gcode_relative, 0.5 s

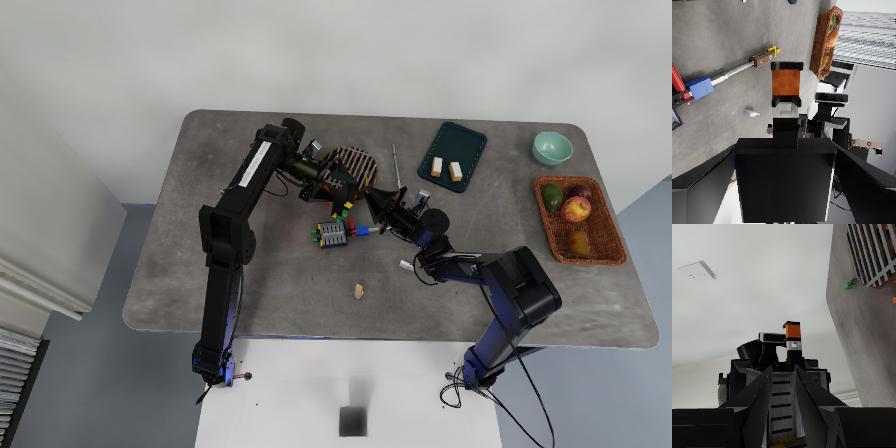R 399 -42 207, 69 72 4, -15 20 -97, 18. L 407 17 204, -18 -85 -49, 7 -51 86, 76. Camera -126 47 979, 49 -1 -87, 1 -100 2

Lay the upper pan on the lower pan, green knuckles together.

T1 G91 G1 X19.6 Y-51.6 Z-6.4 A-19.0 B-3.2 C-5.1 S18.6
T2 G91 G1 X-9.3 Y0.0 Z-17.8 A11.1 B-12.4 C-12.2 S35.0
